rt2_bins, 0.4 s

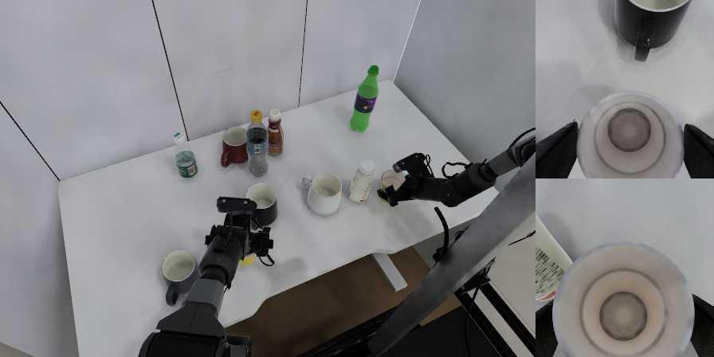R 241 -276 57, 66 8 -74, 12 -99 0, 84. L 214 185 128, 39 -23 -89, -48 -88 2, 73. Camera -176 293 921, 54 -24 -81, -40 -92 0

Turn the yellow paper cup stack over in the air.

0 110 132 167 121 116 145 40 134 89 156 86 97 124 73
